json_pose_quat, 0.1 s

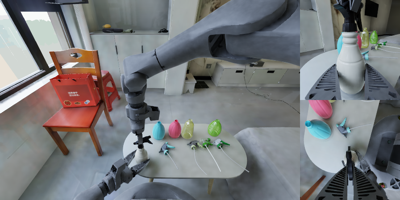R 424 80 200, 1 0 -100, -97 -23 -1, 14. L 424 75 51, 74 -62 -26, -64 -77 0, 81. Base. Camera 41 23 735, 81 1 -59, 0 -100 -1
{"right": {"position": [0.424, 0.080, 0.200], "rotation": [0.002, -0.783, 0.622, -0.003], "gripper": 0.014}, "left": {"position": [0.424, 0.075, 0.051], "rotation": [0.208, 0.747, -0.272, 0.570], "gripper": 0.081}, "base": [0.000, 0.000, 0.000]}

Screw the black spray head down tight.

{"right": {"position": [0.423, 0.078, 0.197], "rotation": [-0.001, -0.705, 0.710, -0.001], "gripper": 0.000}, "left": {"gripper": 0.041}}
